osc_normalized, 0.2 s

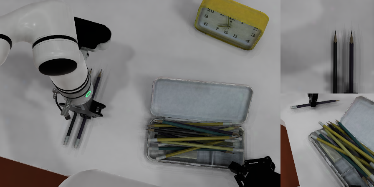R 249 -151 25, 29 69 -67, 92 -39 0, 0. L 285 173 18, 0 0 -100, -2 -100 0, 6. Camera 109 9 752, 32 8 -94, 25 -97 0

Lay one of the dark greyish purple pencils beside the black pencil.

[0.000, 0.000, 0.000, 0.000, 0.000, 0.000, 1.00, 0.004, -0.002, -0.011, 0.000, 0.000, 0.000, 0.93]
